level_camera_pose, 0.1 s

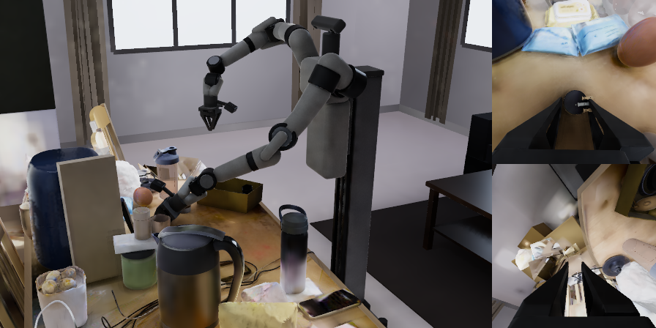R -141 633 2169, 0 100 -1, -36 -1 -93, 21. L -307 832 1728, -74 65 17, 23 0 97, 42. Camera 845, 0 34 94, 100 0 0
R465658792500600499464499407021 L423708682426565517523500597042

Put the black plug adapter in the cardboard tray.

L423708683426565517523500597035
